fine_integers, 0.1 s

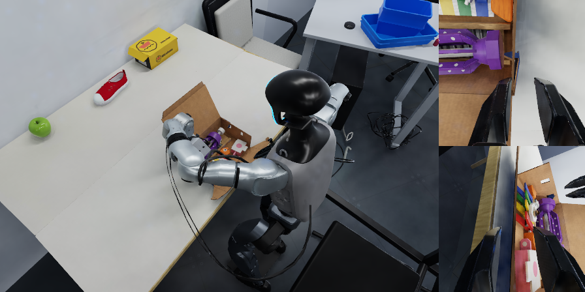R 125 -45 44, 46 84 -30, 49 4 87, 29. L 311 130 102, 4 1 -100, -4 100 1, 22. Camera -145 516 958, 37 -46 -81, -78 -63 0
12480,-4471,4402,11126,22362,18271,2943,31127,13044,10160,-657,31014,219,2179

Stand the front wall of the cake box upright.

11790,-4044,4703,11320,22395,18623,2968,31127,13044,10163,-651,31005,215,2200
